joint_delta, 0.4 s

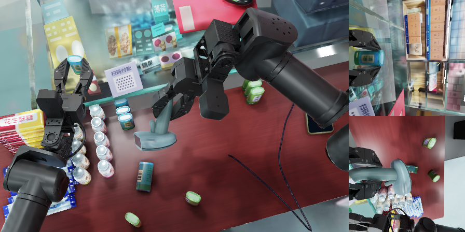R joints -68 -24 57 -71 4 -38 91, 481 18 198, -9 45 -89, 21 88 43, 34. L joints -36 44 -46 -84 54 3 12, 697 217 146, 95 -23 -20, -24 -97 0, 40. Camera 161 73 1014, 35 -9 -93, -24 -97 0

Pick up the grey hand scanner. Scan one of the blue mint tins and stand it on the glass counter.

R500500500500500500500466 L504499500502499496499518
